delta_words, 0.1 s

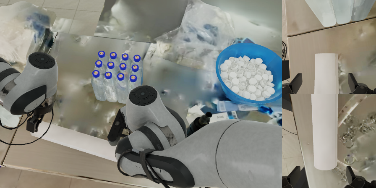R 1 878 262, -1 99 -10, 30 10 95, 90. L -374 881 384, -31 95 -9, 30 19 94, 90. Camera 985, 0 87 49, 100 0 0

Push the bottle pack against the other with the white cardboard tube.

R left 2 down 40 near 5 tipaway 0 L left 10 down 40 near 3 tipnear 1 tipright 1
